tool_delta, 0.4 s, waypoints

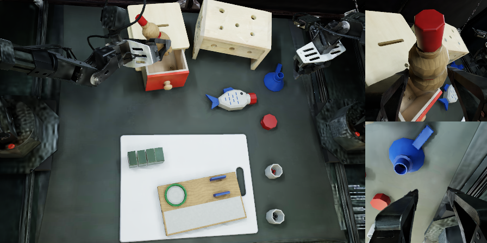R 496 784 449, -3 100 -9, 92 6 37, 41. L 60 702 453, 69 30 66, 65 -65 -38, 52. Camera 863, 16 93 33, 99 -17 0

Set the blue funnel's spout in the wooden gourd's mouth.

R557499506506487558499 L500500500500500500488
